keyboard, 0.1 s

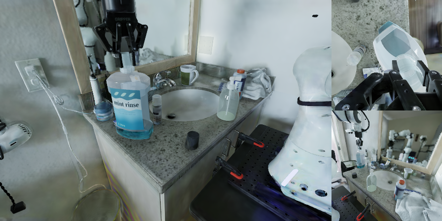R -108 104 445, 1 100 -1, -80 0 -60, 32. Camera 379, -1 50 87, 100 1 0

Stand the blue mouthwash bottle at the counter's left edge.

> f4 x32
